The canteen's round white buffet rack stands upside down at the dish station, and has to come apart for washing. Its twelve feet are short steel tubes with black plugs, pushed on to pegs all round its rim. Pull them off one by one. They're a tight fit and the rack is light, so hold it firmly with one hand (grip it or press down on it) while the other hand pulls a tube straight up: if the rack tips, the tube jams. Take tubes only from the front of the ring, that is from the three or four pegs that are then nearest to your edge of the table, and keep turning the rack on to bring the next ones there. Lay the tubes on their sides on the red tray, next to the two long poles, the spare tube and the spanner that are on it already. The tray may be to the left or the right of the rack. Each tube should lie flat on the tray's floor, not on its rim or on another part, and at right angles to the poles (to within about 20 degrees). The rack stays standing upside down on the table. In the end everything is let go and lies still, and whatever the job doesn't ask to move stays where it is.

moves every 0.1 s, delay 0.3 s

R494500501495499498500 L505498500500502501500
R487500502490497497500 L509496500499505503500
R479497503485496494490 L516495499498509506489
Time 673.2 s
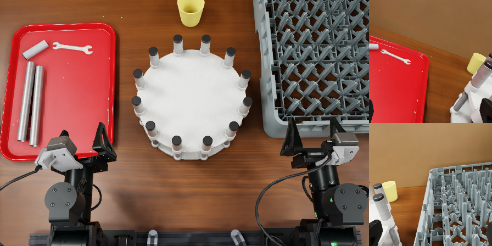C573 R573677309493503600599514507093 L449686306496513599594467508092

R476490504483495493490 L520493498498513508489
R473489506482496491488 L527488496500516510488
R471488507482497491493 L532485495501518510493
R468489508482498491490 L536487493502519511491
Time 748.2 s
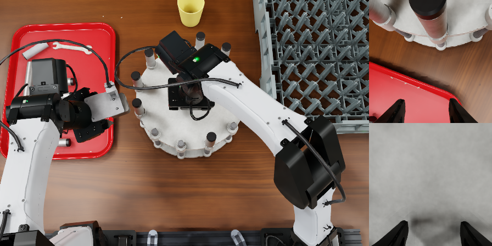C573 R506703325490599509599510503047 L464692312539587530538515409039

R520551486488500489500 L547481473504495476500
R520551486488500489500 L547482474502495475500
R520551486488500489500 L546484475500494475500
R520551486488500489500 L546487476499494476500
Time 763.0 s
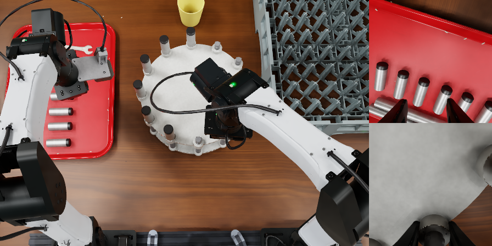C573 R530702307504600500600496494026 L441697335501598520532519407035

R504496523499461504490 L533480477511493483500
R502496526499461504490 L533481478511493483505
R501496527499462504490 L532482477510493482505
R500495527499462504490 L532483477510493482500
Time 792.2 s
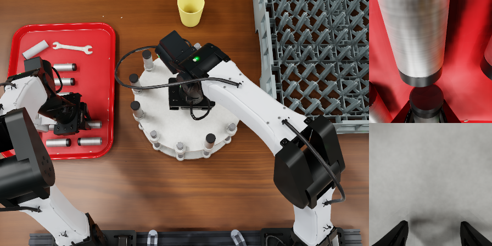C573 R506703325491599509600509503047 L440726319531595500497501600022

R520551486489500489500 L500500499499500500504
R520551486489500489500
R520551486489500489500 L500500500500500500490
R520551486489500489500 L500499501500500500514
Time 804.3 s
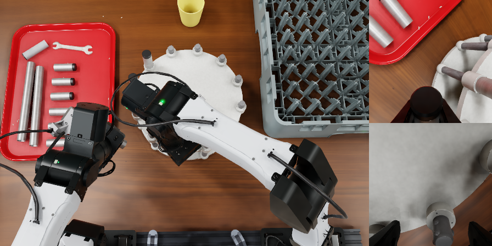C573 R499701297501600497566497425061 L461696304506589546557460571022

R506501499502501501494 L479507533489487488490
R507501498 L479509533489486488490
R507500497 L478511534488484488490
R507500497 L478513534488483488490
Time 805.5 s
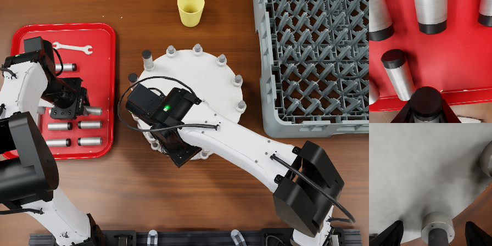C573 R500703297499600499563500422056 L441717326527596501505497600022

L495509509500495498490
L495508509502496499490
L496508508502497499490
L496508506501497499490
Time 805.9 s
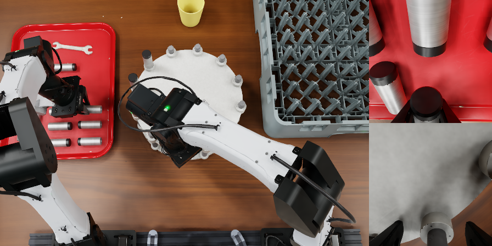C573 R500703297499600499563500422056 L440721328531595497499503600022

L497510503
L496511503
L497511502
L497508501
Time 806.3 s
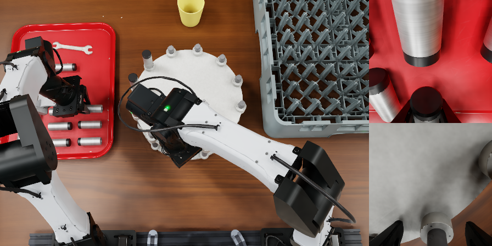C573 R500703297499600499563500422056 L440723329531595499499502600022

L497506500
L497504501
L497504501
L497503502
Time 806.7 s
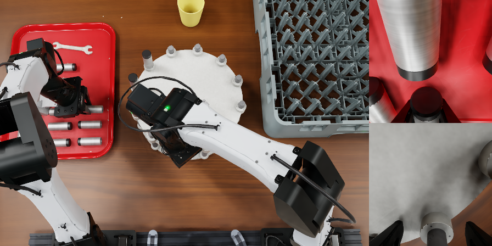C573 R500703297499600499563500422056 L440725329531595498498502600022

L497503502
L497503501
L498502501
hold
hold
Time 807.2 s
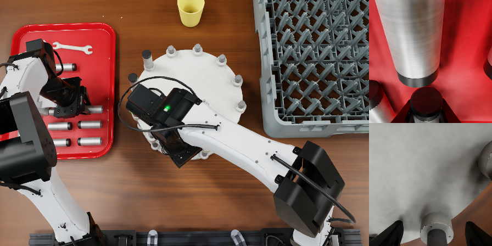C573 R500703297499600499563500422056 L439726330531595499497502600022

hold
R500500500500500500468 L500499500501500500515
R500500500500500500468 L500499500501500500515
R499500499500500500474 L499485504505500502510
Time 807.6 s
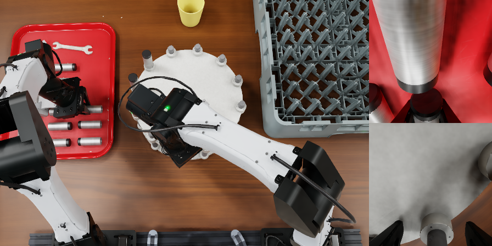C573 R500703297499600499563500422056 L439726330531595499496502600022

R498500499499500500487 L497470509509500503500
R499500499499500500488 L496466511511500504500
R503497499500495500488 L503457505511502505500
R507494499500491501490 L510454496510504505500
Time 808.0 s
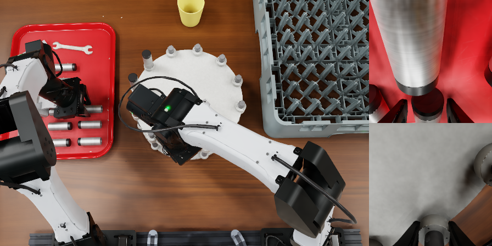C573 R501703297500600500563500422026 L439726330532595500496502600035

R515493498500483501490 L515456490510507507500
R522491497500475501490 L518458486511510509500
R526491499500471501490 L517463484511512511500
R525491500500468501490 L515467484511512513500
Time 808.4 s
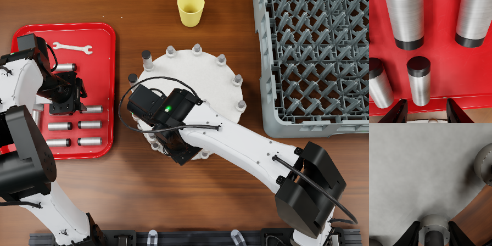C573 R502703297500600500565500424026 L439716331529595510497491600035

R524492502500466502490 L513471484511513514500
R523493503500465502490 L511473484512513514500
R522493505500464502490 L509476485513513514500
R521493506499464502490 L509477485513513514500
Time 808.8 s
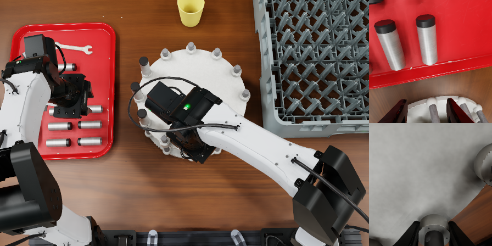C573 R511702297502600499579498439026 L446705326524596516507481598035

R519493507499463503490 L509480485513514514500
R519494508499463503490 L509481485513514515500
R518494509499462503490 L508483484513513515500
R516494511499462503490 L508484484513513515500
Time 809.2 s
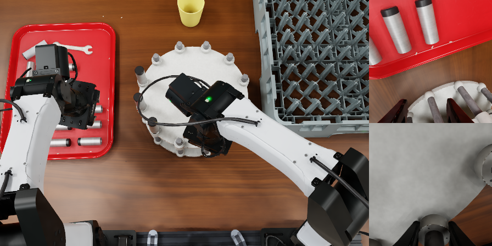C573 R520702300503600499592497462026 L451699321517595525521472593035

R514494512499462504490 L507486485512513515500
R514494513499462504490 L507487485512513515500
R512494514499462504490 L506489486513512515500
R510494516499461503490 L506489486513512514500
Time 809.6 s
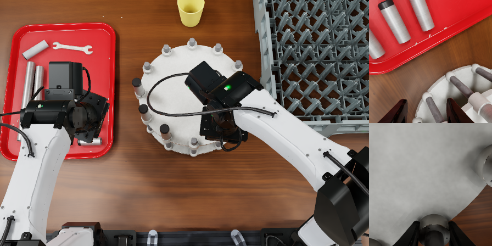C573 R529702306503600499600497492027 L456695315510593536538463585035

R508494519499461503490 L505490486513512514500
R505494522500461504490 L506490486513512515500
R503494525499462504490 L506491486513511515505
R502495526499463504490 L505491487513511515505
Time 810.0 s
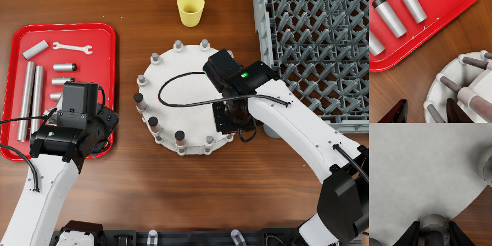C573 R535702311503600499598497517027 L460693310507589545551458575035

R499495527499463504490 L504492488514510515500
R498495527499463504490 L504492488514510515500
R496495523499466503490 L503492489514510515500
R494495519499470503490 L503492490514509515500
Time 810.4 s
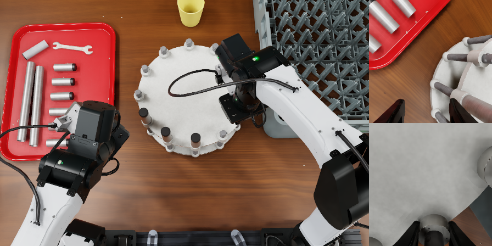C573 R540702319503600500589497545026 L465692305505584554565456562040

R493496512500478503490 L503492491514509514500
R493497507500484504490 L503492491515509514500
R493497504500489504522 L503492492515508514500
R493496503500492504522 L503492493515508514500
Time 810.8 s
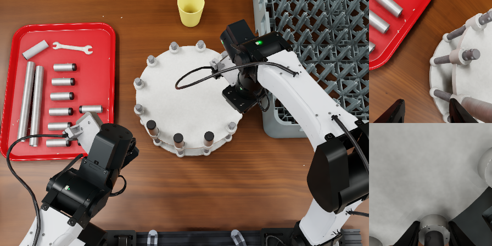C573 R541702326504600499575498566026 L469692300504578563577457548040

R492494502499495503515 L503492495516507514500
R492491502499497504500 L503492495516507514500
R489480504500498504500 L502491496516507514500
R487472505501498504500 L502490498516507513500
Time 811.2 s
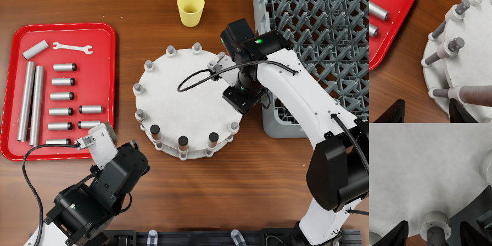C573 R541702326504600499568498573047 L474691296506569572587461530040

R480478510502504504500 L503490500516508513500
R473489512501511504500 L504491500516508513500
R466501509500518504500 L504491501516508514500
R462506505499524503500 L504491501516508514500
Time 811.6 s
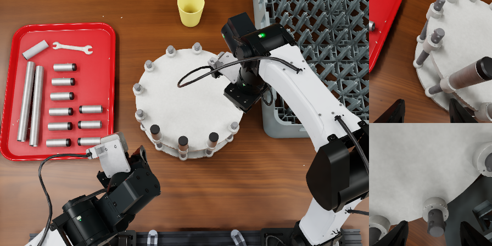C573 R540695327504600500568498573047 L478691294509560579593466515040

R458506501499528503500 L503491503516509514500
R454505500500530504500 L503491504516509514500
R454506498500530504500 L503493504515509515505
R457507497499529503500 L502494504514509516505
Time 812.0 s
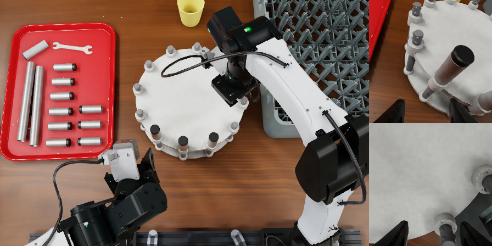C573 R532696329504600500581497559047 L483690293514550585596473500040

R466505497499524503500 L500495503511507514500
R471505497499522503500 L499495502510506513500
R474503497499519503500 L499495502509506511500
R474503497499517503500 L499495503509505510500
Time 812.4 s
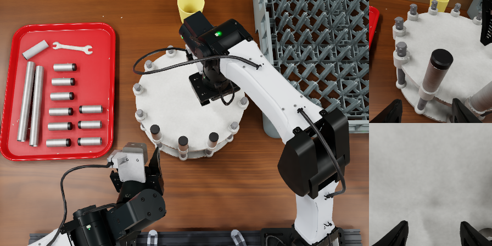C573 R520698328503600500593497536047 L485689295519541589598483488044

R475503497499514503500 L499495502508504509500
R480503497499511503500 L498497501506503508500
R482502498499510503500 L498497501505503507500
R482502498499509503500 L498496502505502505500
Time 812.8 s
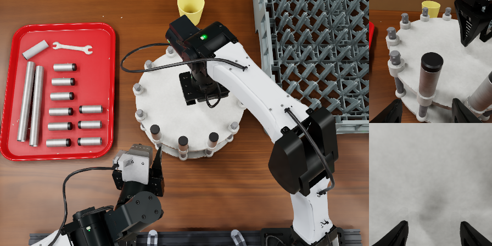C573 R515699327503600500598497520047 L487689295522536591598491481044

R481503497499509503500 L499496502504502505500
R480504496499510503500 L500496502504502504500
R482503496499508503500 L500496501504502504500
R485502497499506503500 L499498501503502503500
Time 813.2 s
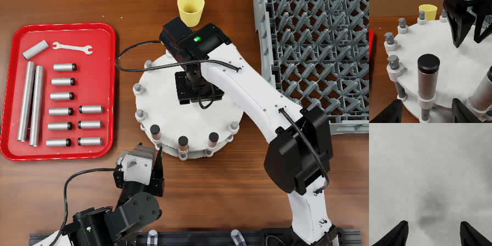C573 R513700327503600500599497510047 L487689296522534591597496478044

R487501498499503503500 L498499500502501503500
R488500499498501503500 L498497500
R488500499498500503500 L499496500
R488501499499500503500 L499496500
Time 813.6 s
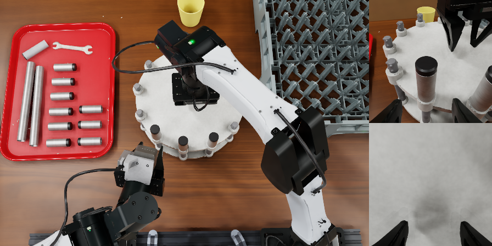C573 R512701326503600500600497503047 L487689296523533592597498476044

R490501498499500503500 L499497500
R494500497 L499498500
R497500499
hold
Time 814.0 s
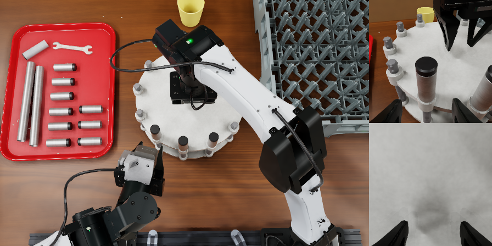C573 R510701326502600500600498503047 L487688296523533592597499476044

hold
hold
hold
hold
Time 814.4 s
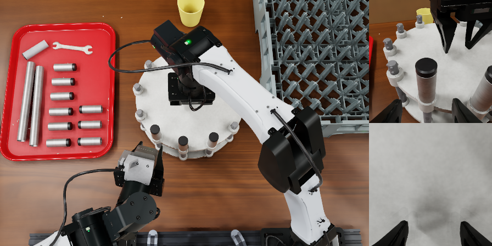C573 R509701326501600499600499502047 L487688296523532592597499475045

hold
hold
hold
R500503501 L503501512
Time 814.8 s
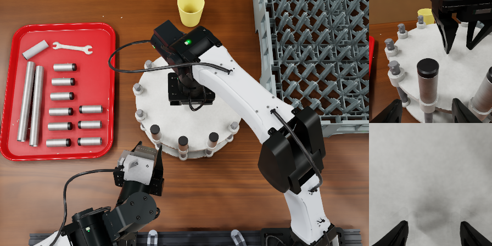C573 R509701326501600499600499502047 L487688296523532592597500476045

R500506501 L506502524
R500508500 L508508528498502503500
R502510498 L511513524496505505500
R504513496 L512509516497507504500
R505514495498500498500 L512505510497507503500
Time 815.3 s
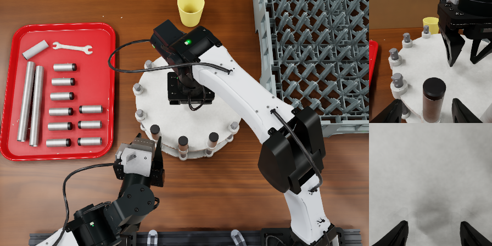C573 R508701327499600500600501502047 L486686303518528594598497482045

R506515494 L510501504498506501486
R507516493 L509497501499505500486
R509522490 L507494500500504499472
R511529487497500498500 L505494500500502499478
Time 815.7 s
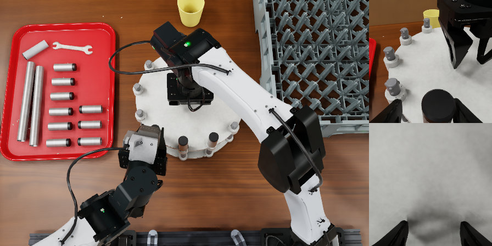C573 R508703327499600500600501502047 L488691307519533592598501479038

R514540484496500496500 L501493501501500500488
R517551481494500495500 L501493502501500500488
R517550481492500493500 L500493502501500500488
R516549482490500491500 L501493502
